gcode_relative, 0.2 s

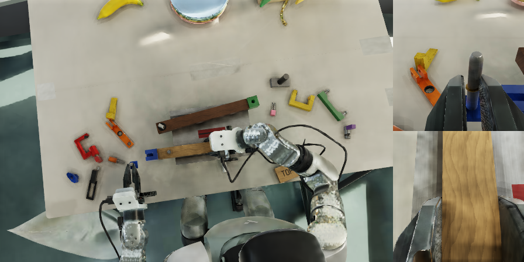R 244 59 81, -3 77 -64, 100 3 -1, 30. L 206 266 140, 98 3 -19, 4 -100 0, 7. Camera 176 101 833, 16 -2 -99, -10 -99 0

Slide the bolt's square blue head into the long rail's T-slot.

T1 G91 G1 X0.0 Y0.0 Z0.0 A0.0 B0.0 C0.0 S0.0
T2 G91 G1 X-1.0 Y-1.5 Z-1.0 A-0.2 B0.1 C-0.1 S0.0
